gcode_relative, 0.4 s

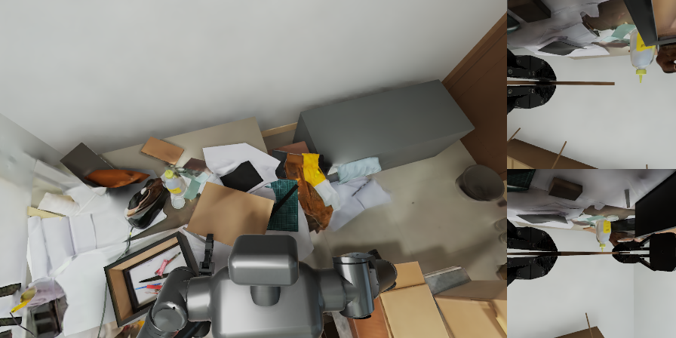R 181 -7 224, 77 64 0, 0 -1 100, 6. L 227 212 222, 99 -11 0, 0 1 100, 6. Camera 28 21 1394, 41 -2 -91, -6 -100 -1

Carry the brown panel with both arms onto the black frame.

T1 G91 G1 X-14.6 Y36.9 Z-0.4 A-0.3 B-0.2 C5.7 S0.2
T2 G91 G1 X-37.5 Y39.9 Z-0.4 A-0.1 B-0.1 C5.4 S0.0
